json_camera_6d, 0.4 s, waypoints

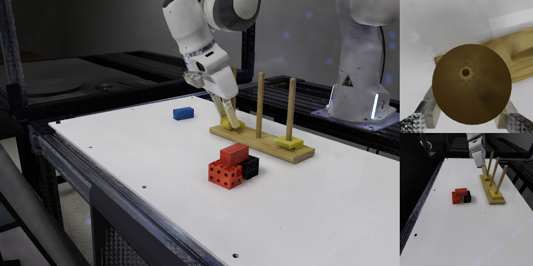R 78 -36 1001, 39 80 46, 39 30 -87, 50. Camera 352, 0 -94 -34
{"arm": {"position": [0.078, -0.036, 1.001], "rotation": [0.831, -0.521, 0.196, 0.395, 0.303, -0.867], "gripper": 0.050}}

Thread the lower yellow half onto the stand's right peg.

{"arm": {"position": [0.077, -0.027, 1.006], "rotation": [0.832, -0.520, 0.192, 0.392, 0.308, -0.867], "gripper": 0.009}}
